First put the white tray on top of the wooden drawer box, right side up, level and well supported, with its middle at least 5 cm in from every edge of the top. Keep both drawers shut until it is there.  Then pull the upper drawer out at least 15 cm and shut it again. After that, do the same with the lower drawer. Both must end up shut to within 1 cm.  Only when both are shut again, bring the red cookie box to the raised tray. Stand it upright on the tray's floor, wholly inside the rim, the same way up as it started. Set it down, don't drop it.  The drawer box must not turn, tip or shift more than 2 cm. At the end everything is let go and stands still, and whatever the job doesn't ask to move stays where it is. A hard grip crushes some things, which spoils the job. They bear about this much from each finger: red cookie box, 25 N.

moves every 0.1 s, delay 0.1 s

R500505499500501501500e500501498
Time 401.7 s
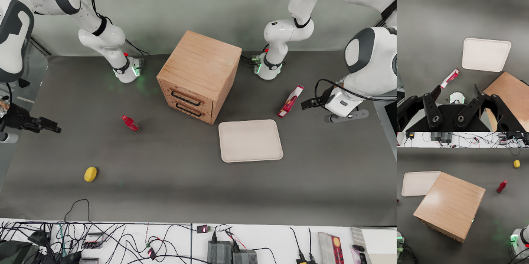C570 R618666338503597522401506485088e618595441

R500520495502503505500e502502491
R501542490503504511500e505505481
R504563485504505516500e510509471
R505575485503506520500e517512467
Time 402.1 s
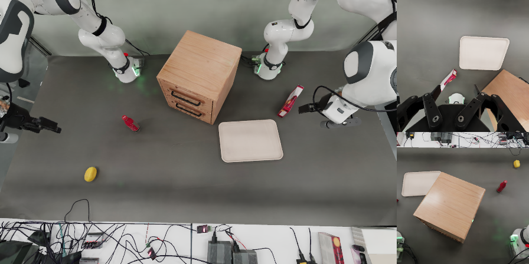C570 R619685335488595527401490492088e622598433

R505580488501505524500e524514467
R505582491498502527500e532517469
R506581494494499528500e538520473
R505574496491497527500e544522479
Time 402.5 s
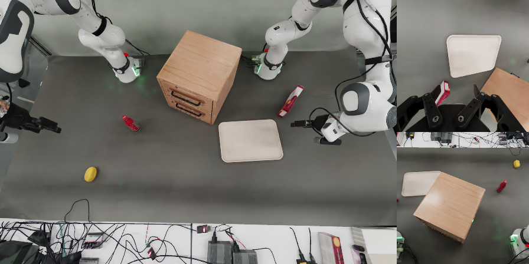C570 R621715332458587526410457495088e633604422

R505564498489494525500e546523485
R504553498488492522500e546523491
R504542498488491518500e543521498
R503530498489491514500e536518502
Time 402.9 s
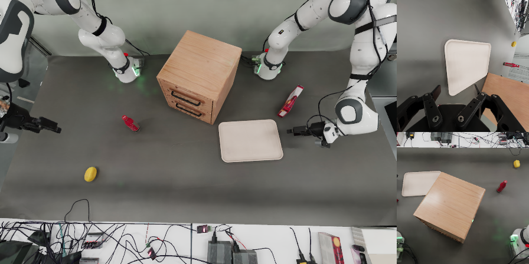C570 R624739331430571507429430496088e650613417

R502519498492493510500e527514504
R501510498495496505500e515508503
R499503498e505503501
R499499498
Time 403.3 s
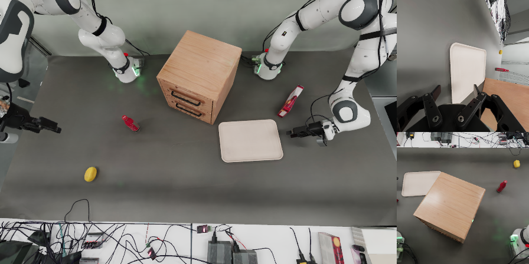C570 R625745331423564497436423497088e659618418

hold
hold
hold
hold
R499503500500499500460
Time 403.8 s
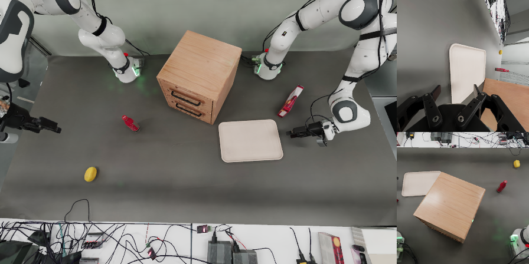C570 R625744331424564497436423497088e659618417

R498507500500499500460
R495514500500500500460
R494519500500500500460
R496514499500500500460
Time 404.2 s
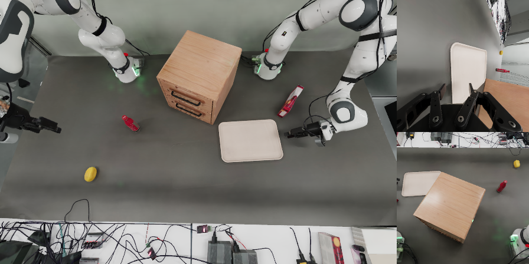C570 R623749331424564497436423496055e659619417

R498511499499500500468
R498509499499500500478
R497512500500500500488
R497509500
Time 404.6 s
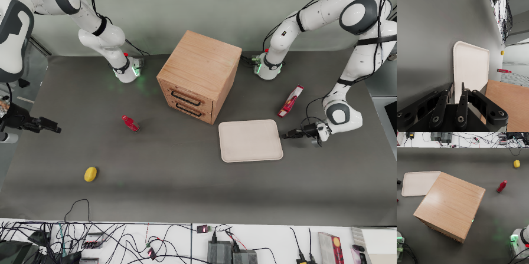C570 R622753331424564496436423496023e661622415

R499505499
R500505499
R499507499
R500507499
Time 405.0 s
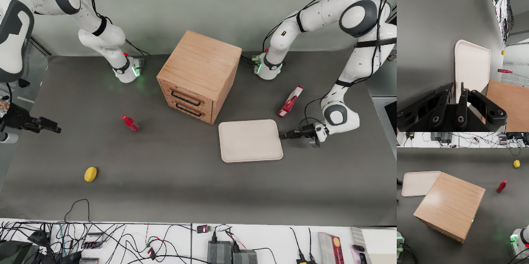C570 R621755332424564496436423496023e661623414

R500505499
R501504499
R500505499
R500505499
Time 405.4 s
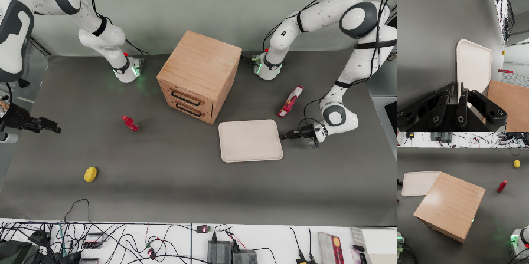C570 R621757331424564496436424496023e662624413

R500504499
R500504499
R500504499
R500504499
R500504500
R500504500
R500504500
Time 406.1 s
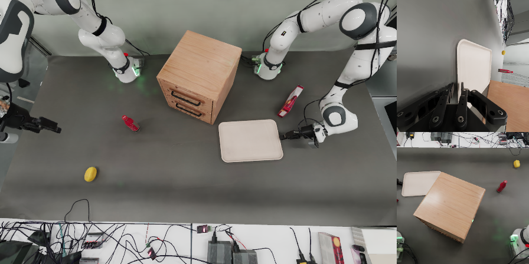C570 R621757331424564497436423497023e662624413

R500504500
R500504500
R500504500
R500504500
R500504500
R500504500
R500504500
R500502500
R500501500
R500500500
R499498500
R495498499
R491498500
R489498500
R489499500
R493498500
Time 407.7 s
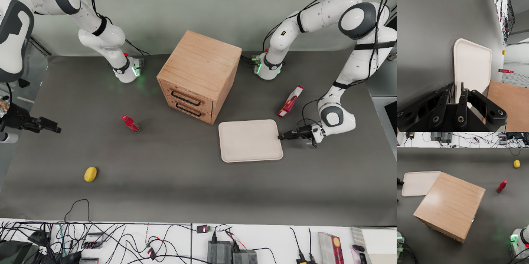C570 R618757331424564497436424497023e661624412

R495497500
R498495501500499500476
R498494501500499501476
R498488501500500501480
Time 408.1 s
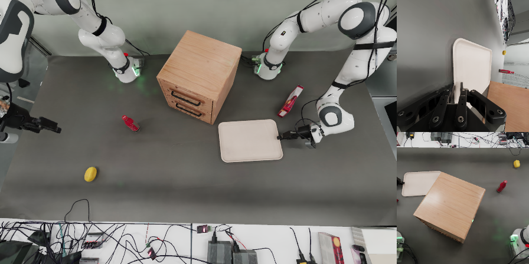C570 R617757331424565496435424496010e660623413

R499482500500500501489
R499473500500500500494
R500467501500500499494
R498457501500500493494
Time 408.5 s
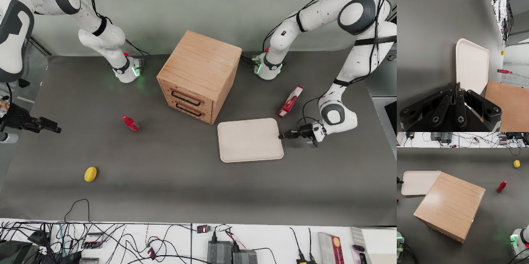C570 R617749331425566496434425497005e655617416

R497450501501500488495
R494444502501500484495
R493445503502500484495
R494448503502499484495
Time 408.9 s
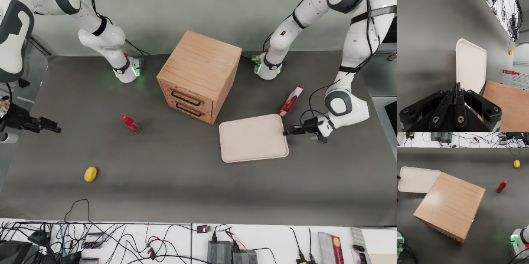C570 R615728330440580496420440496005e639604427

R494448502502500483495
R491447502502500482495
R490447503502500482495
R490449502502499481495
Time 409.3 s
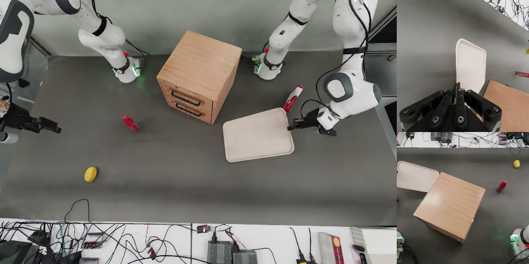C570 R612707330462593498408462496005e621596439

R489450502502499481495
R487453501502500481495
R487455501502500481495
R486459501502499480495
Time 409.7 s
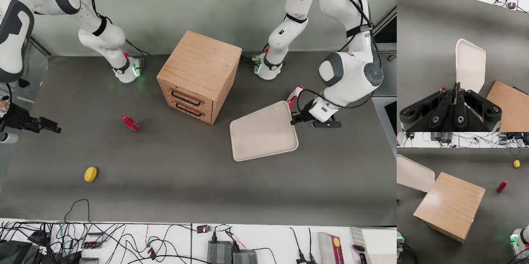C570 R607688330489599499401489496005e611594448

R485462501502499480495
R488472501502499484495
R492480501502499488495
R497492500501499495495
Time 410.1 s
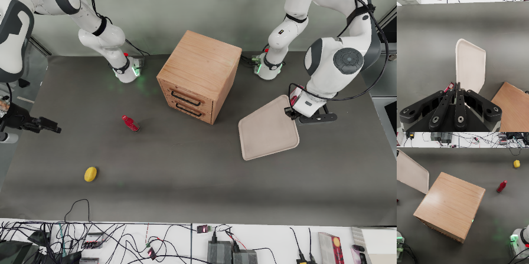C570 R601676330512599500401512495005e607594449

R499498500
R500503501500500502514
R498505501500500504506
R495508502500500511514
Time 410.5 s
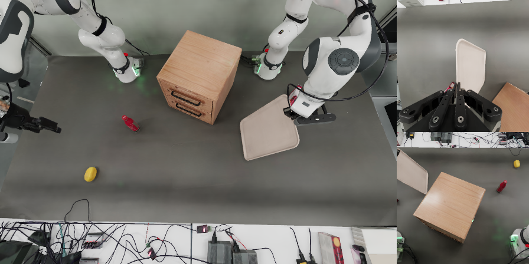C570 R601676329511599500401511495015e608594448

R496510503499500516505
R498507503499499512506
R498506503499499510500
R492505503500500512500
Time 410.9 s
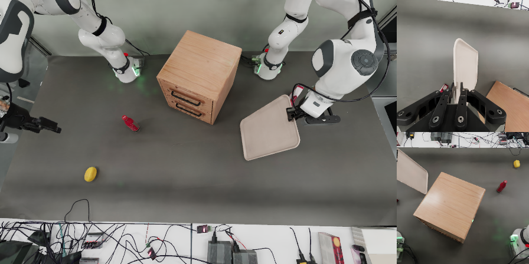C570 R600679329494600499400494495020e609594449

R496506502500500513500
R500506502500500514500
R494504502499500517500
R497504502499500518480
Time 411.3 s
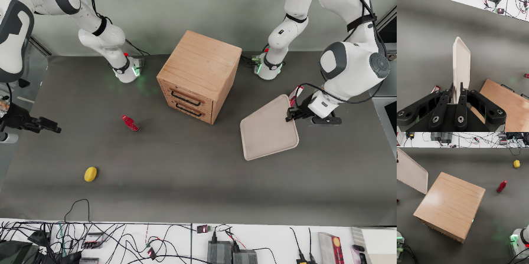C570 R598682329469595498405469495018e611594448

R499503502499500515480
R497500502500501508483
R497498502500501503487
R499496501500500500487
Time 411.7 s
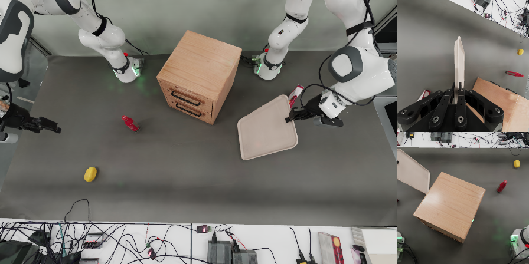C570 R598683329459591498409459496012e612594448

R499497502501500500487
R499497502
R499497502
R499498500
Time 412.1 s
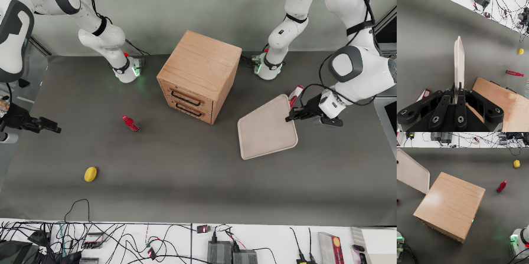C570 R598682330459591498409459495012e612594448

hold
hold
R500498500500500502490
R500496500499500504490
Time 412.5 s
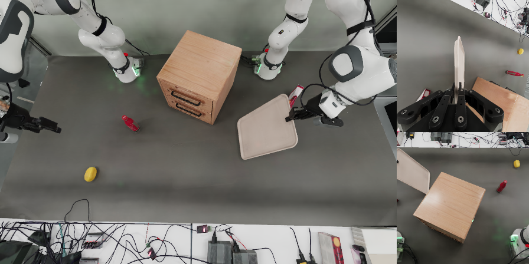C570 R598682330459591498409459495012e613594448

R501491498499500510490
R502488498499500514490
R503486496499500518490
R503486494499500520490
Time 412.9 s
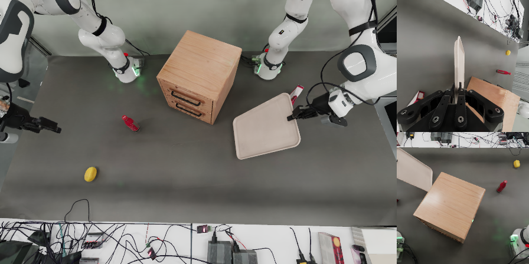C570 R599678329444582497418443495012e616594446

R503486492499501521490
R505486492499501521490
R506487490499500520490
R506488490499500520490
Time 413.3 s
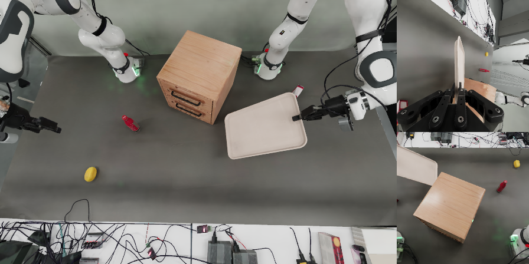C570 R601672325420560496440420496012e626596439

R506490489499500520490
R507491489499500521490
R509493488498500521490
R509493487498501521490
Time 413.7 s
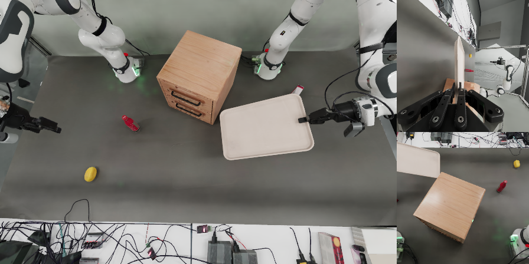C570 R605669321406534494466406498012e638601431

R510494486499501521490
R511495486499501520490
R507496491499501518490
R503497496500501515490
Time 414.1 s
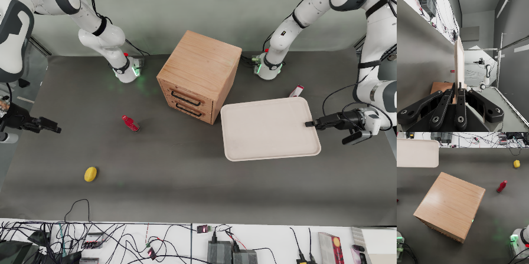C570 R609667317401510495490401500012e647607424

R492498507500503510490
R485498514500503506490
R478499523500504503490
R476500526501504501490
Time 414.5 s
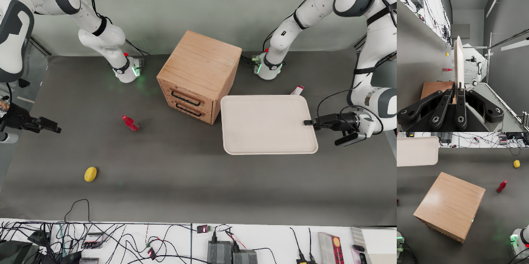C570 R604667321400501499499400500012e649609423

R476500529501505501490
R476501528500505501490
R476501528500505501490
R476501528501505500490
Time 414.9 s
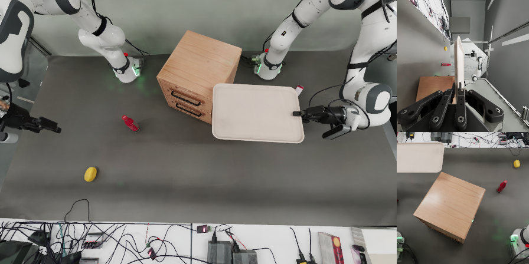C570 R594667333400500507500400500012e644604427

R476500528501505500490
R476501529500504500490
R476502529500504501490
R476501528501504501490
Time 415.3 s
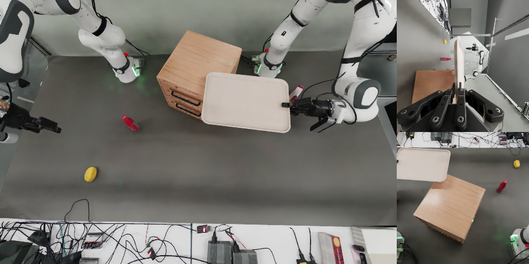C570 R584668344401501514499400500012e637601431

R476499527501505501490
R476500527500505501490
R476500528500505501490
R476500528501504501490
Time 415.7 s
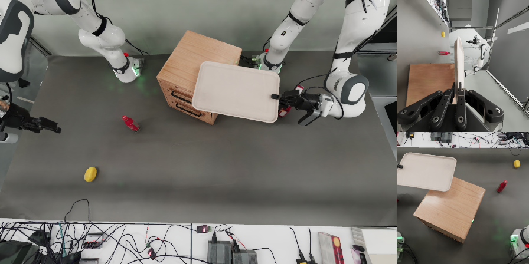C570 R575668355402501521499400500012e630598435

R476500527501504501490
R476500527501504501490
R476500528501505501490
R476500528500505501490
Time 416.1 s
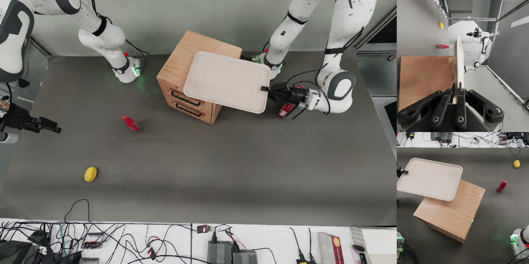C570 R564668368404500529499400499012e622595440

R476499528500505500490
R476500527501504500490
R476500528501504501490
R476500528501504501490
